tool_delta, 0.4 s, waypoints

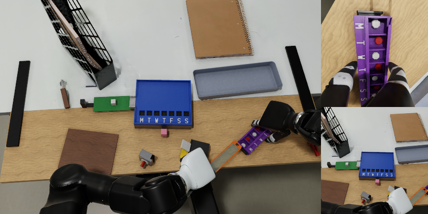R 305 879 329, -11 99 12, -66 -16 73, 50, tips 10 34 210, 15 98 204, -3 54 137, -25 64 135, -47 75 135. L 104 828 167, 20 98 -8, 75 -10 65, 12, tips 9 60 193, 17 126 183, 25 88 133, 47 95 126, 69 106 120. Camera 891, 0 91 42, 100 0 0

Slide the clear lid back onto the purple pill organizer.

R500500500500500500485t500500500i500501500 L494505514500499501488t500500500i500500500r500500500
